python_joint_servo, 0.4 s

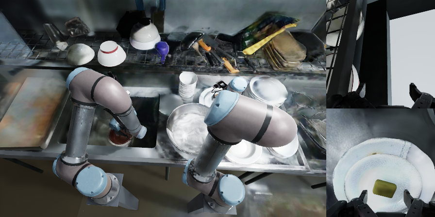R joints 67 -77 124 -156 -82 -21, 564 -361 72, 35 0 -94, 0 100 0, 74. L joints 66 -47 130 -165 63 -64, 535 339 306, 30 36 88, -95 1 32, 87. Camera -131 -24 1002, 55 4 -83, 6 -100 -1
right.servo_j([1.163, -1.348, 2.170, -2.719, -1.432, -0.374])
right.gripper.move(0.074)
left.servo_j([1.149, -0.822, 2.264, -2.879, 1.095, -1.113])
left.gripper.move(0.087)

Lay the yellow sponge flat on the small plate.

right.servo_j([1.147, -1.435, 2.189, -2.642, -1.426, -0.388])
right.gripper.move(0.087)
